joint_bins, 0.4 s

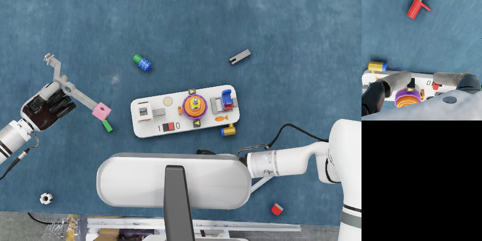R joints 86 -79 -33 -97 -104 69 -42, 237 -26 137, 16 14 -98, -36 93 8, 29, tips -2 93 126, -16 118 151, -14 79 81, -30 80 71, -46 83 61. L joints -10 -79 -46 -54 -12 -62 -18, 411 316 290, 51 -48 72, 64 -34 -69, 9, tips -2 95 116, 20 108 143, 18 80 82, 34 81 71, 54 79 71. Camera 199 41 1120, 15 0 -99, 1 -100 0

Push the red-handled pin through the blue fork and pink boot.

122 115 124 145 135 131 185 89 128 128 128 128 128 128 128 128 128 128 128 128 128 128 128 128 128 128 128 128 128 128 0 128 128 128 128 128 128 128 128 128 128 128 128 128 128 128
